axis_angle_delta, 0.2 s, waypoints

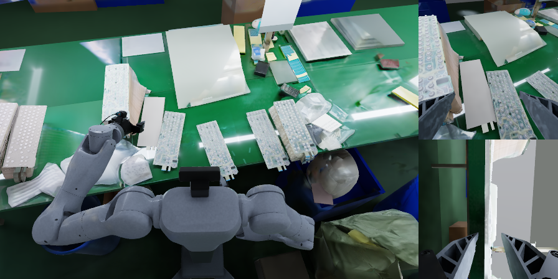R 288 -99 4, 96 27 0, 0 0 100, 28. L 450 293 283, 76 -23 -60, -27 -96 3, 83. Camera -198 -6 1216, 51 -3 -86, -2 -100 2

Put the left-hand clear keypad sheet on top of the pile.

right position: 1.0 0.3 0.2; rotation: 0.04 -1.00 0.02 0.5; gripper: 0.0
